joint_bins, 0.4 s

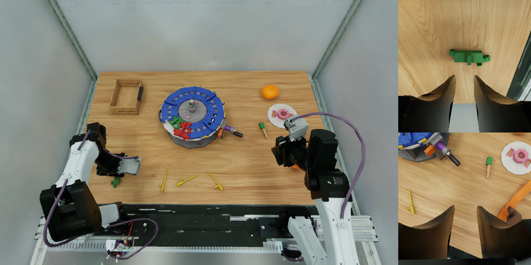R joints -1 37 48 -45 -20 -13, 218 -251 217, 77 33 -54, 40 -92 1, 36. L joints 13 73 47 -66 10 110, 188 356 65, 0 -17 -99, -100 9 -2, 28. Camera -142 -3 941, 50 2 -86, 2 -100 -2

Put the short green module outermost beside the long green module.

128 128 128 128 128 128 105 125 126 115 139 128 125 85
